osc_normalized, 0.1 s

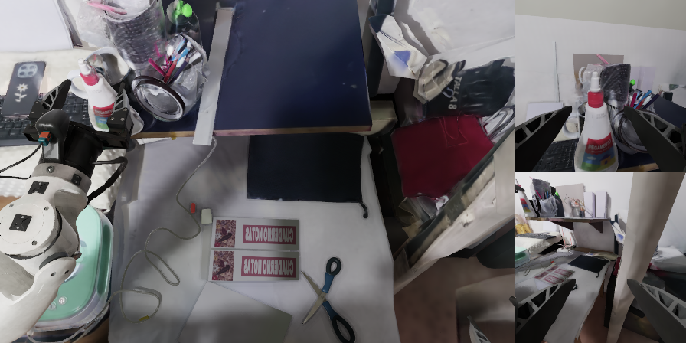R 249 -397 267, 88 38 -28, 40 -92 1, 82. L 528 258 483, 99 -8 -7, -8 -100 1, 82. Camera 102 -8 1051, 46 1 -89, 3 -100 0

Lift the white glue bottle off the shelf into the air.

[0.000, 0.000, 0.000, 0.000, 0.000, 0.000, -1.00, 0.014, -0.007, -0.001, 0.000, 0.000, 0.000, -1.00]
